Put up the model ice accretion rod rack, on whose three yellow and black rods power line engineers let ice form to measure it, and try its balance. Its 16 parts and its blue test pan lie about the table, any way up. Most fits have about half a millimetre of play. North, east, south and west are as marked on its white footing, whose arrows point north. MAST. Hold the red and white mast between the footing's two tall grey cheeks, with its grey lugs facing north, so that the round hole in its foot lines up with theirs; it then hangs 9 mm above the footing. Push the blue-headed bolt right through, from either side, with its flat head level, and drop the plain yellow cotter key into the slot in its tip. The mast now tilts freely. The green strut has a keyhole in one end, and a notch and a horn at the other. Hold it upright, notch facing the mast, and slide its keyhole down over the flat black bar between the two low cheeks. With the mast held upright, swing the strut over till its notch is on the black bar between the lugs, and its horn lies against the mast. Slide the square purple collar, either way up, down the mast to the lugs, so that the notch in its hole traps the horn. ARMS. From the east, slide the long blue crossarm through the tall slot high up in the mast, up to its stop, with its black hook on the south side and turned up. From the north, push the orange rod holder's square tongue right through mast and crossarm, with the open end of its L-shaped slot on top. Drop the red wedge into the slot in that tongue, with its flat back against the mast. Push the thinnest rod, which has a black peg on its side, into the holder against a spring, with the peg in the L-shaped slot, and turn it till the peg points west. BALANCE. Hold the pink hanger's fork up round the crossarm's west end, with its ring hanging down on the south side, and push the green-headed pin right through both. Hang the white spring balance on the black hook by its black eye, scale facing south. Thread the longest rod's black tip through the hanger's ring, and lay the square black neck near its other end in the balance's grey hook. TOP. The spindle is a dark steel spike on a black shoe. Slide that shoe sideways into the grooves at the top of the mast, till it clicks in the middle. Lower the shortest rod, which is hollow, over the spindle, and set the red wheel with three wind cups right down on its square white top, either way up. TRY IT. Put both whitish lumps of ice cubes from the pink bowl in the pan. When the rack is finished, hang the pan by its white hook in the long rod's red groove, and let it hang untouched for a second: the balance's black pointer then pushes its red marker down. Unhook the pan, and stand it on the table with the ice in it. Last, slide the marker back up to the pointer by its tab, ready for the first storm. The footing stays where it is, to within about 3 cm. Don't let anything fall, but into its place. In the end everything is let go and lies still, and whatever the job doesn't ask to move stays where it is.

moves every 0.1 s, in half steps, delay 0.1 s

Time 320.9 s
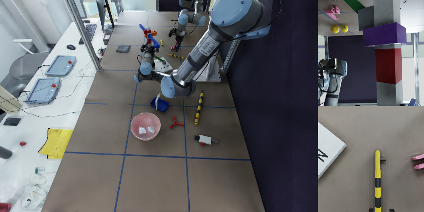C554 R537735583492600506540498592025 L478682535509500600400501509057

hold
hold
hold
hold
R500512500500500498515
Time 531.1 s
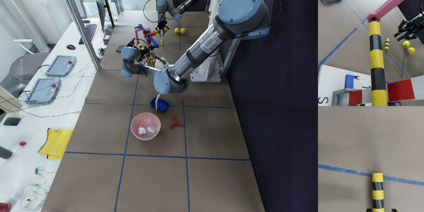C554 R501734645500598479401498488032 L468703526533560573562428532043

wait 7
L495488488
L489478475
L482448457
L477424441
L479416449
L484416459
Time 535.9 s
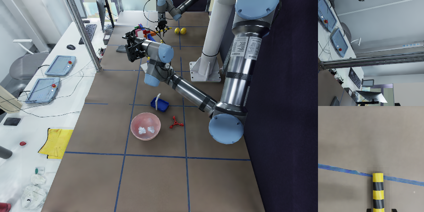C554 R501734645501598479401498488032 L446625452429522567489403521043

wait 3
L502504506
L511514517498500504500
L526528537494502506500
L545548560493502510500
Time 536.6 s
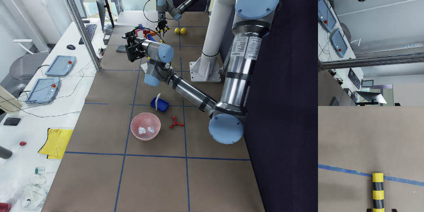C554 R501734645501598479401498488032 L446625452429522567490403520043

L564566579489504513500
L587582596485504515500
L610592606481504519500
L630598609479504519500
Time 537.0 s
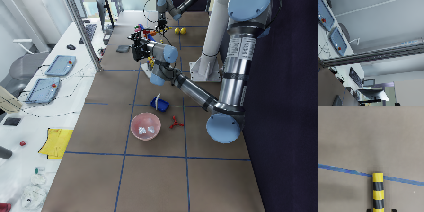C554 R501734645501598479401498488032 L453632461429521567495403524043

L650600608475504521500
L665596599471502522500
L679590589467502522500
L686582572465502520500
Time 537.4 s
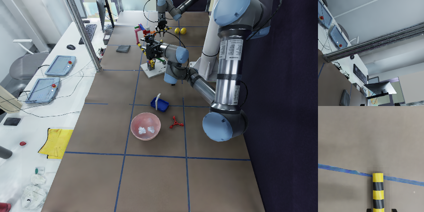C554 R501734645501598479401498488032 L470644474428521566504406534043

L687572556461502518500
L684560540461500516500
L676548525459500516500
L663538511459502514500
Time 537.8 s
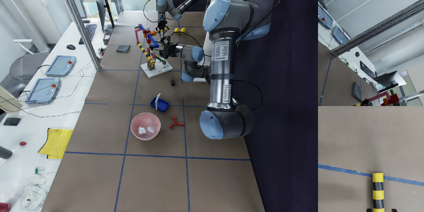C554 R501734645501598479401498488032 L492653482426524563511413547043

L646528502459502512500
L628520495460504510500
L608514490466504510500
L586508489472504507500
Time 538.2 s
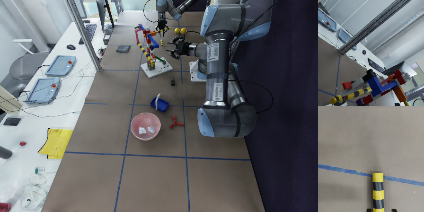C554 R501734645501598479401498488032 L510656483425530559516422561043

L562506491478502505500
L540504494486502503500
L524502497492500502500
L512502497
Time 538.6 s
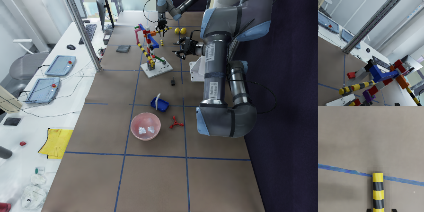C554 R501734645501598479401498488032 L518657482425534556519429568043

L506502500
L504500500
hold
hold
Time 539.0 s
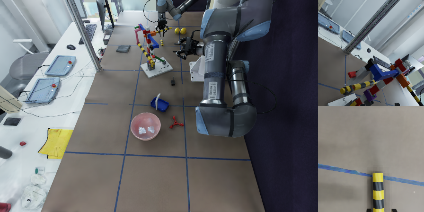C554 R501734645501598479401498488032 L519657481424534556519430569043

hold
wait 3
L500504502498502498500
L505516510496502498500
L511534521492504496500
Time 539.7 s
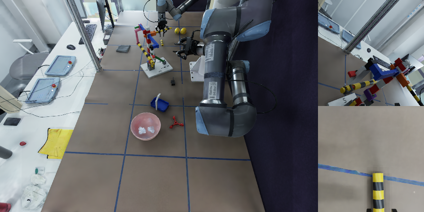C554 R501734645501598479401498488032 L519658482425534556519430569043

L518558535486504495500
L527586549480506493500
L533610558473506489500
L537634564467506488500
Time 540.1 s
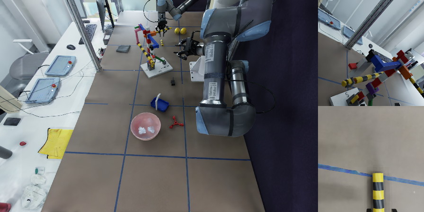C554 R501734645501598479401498488032 L521663486426539556519433572043

L540656566463506484500
L541674564459504482500
L541688558455502480500
L539698548451498479500
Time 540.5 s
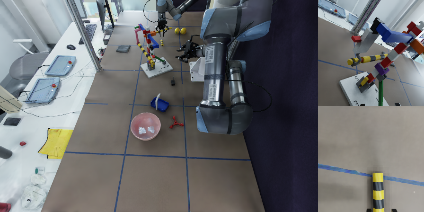C554 R501734645501598479401498488032 L526681494431551551517443580043

L536700536449494477500
L531698522447488477500
L526690507445484477500
L522678491445480479500
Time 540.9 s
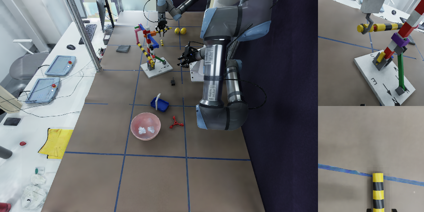C554 R501734645501598479401498488032 L531704499435566538512459590043

L517662479447478481500
L512642469449476483500
L510620463453476486500
L506598460457476488500
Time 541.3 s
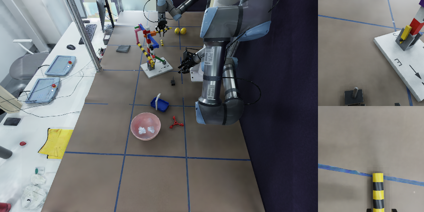C554 R501734645501598479401498488032 L534724498439578517501479598043

L504578460464478492500
L502558464470480494500
L501540472478486495500
L499526480486490497500
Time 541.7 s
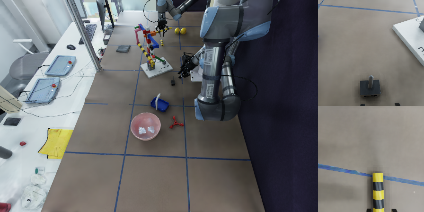C554 R501734645501598479401498488032 L535734494442581499492495600043

L497516488492494498500
L498510492494496500500
L498506494
L498504496
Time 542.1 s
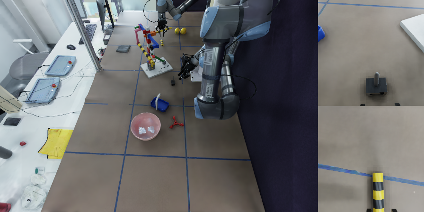C554 R501734645501598479401498488032 L535736492443582494489500599043

L498502496
hold
hold
hold
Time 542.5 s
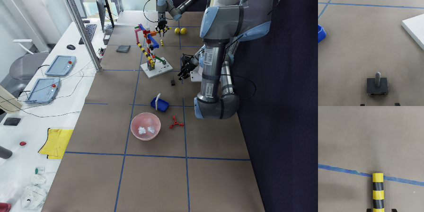C554 R501734645501598479401498488032 L535737492443582493488501599043

hold
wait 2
L494510500502500500525
L486518499502500500525
L480528499502500500525
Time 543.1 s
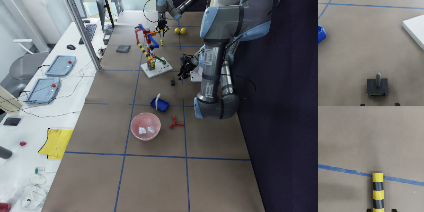C554 R501734645501598479401498488032 L534737492442581493488500599043

L478534497500500500525
L478536497500500498510
L478534497
L480532497
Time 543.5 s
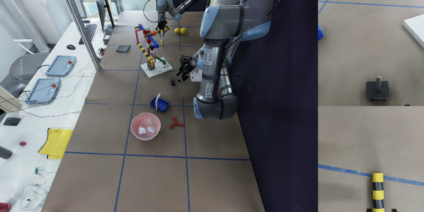C554 R501734645501598479401498488032 L532740492442581493488500599068

L482528497
L484526497
L484524497
L486522497
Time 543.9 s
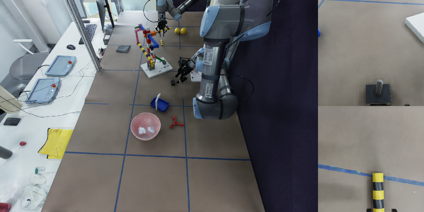C554 R501734645501598479401498488032 L529744491443582493488500599068

L488520497
L490520499
L490518499
L492516498
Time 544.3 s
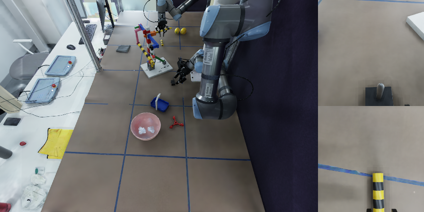C554 R501734645501598479401498488032 L528746491443582493488500599068

L492514498
L494512500
L494510500
L496508500
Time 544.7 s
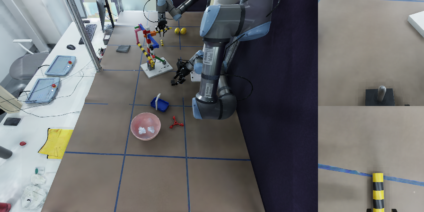C554 R501734645501598479401498488032 L526748491443582493488500599068

L496508500
L496508500
L496508500
L496508500
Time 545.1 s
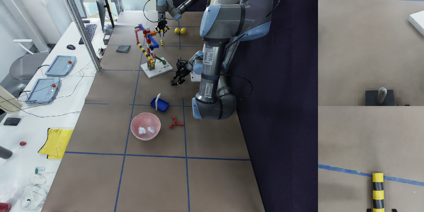C554 R501734645501598479401498488032 L526749491443582493488500599068

L496508500
L496508500
L496508500
L496508500
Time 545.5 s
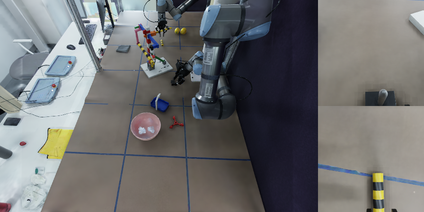C554 R501734645501598479401498488032 L525750490443582493488500599068

L496506500
L496506502
L498506502
L500504502
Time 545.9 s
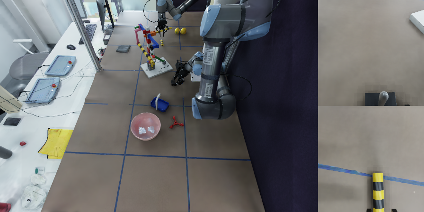C554 R501734645501598479401498488032 L524751490443582493488500599068

hold
hold
hold
hold
L500502500500500500460
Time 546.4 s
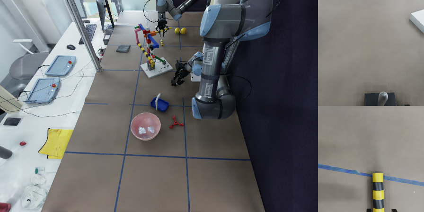C554 R501734645501598479401498488032 L524751491443582493488500599068

L500500500500500500460
L500500500500500500460
hold
L500500500500500500460
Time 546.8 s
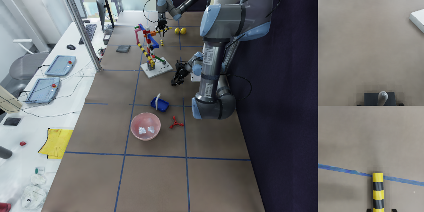C554 R501734645501598479401498488032 L524751491443582493488500599048

L500500500500500500460
L500500500500500500460
L500500500500500500460
hold
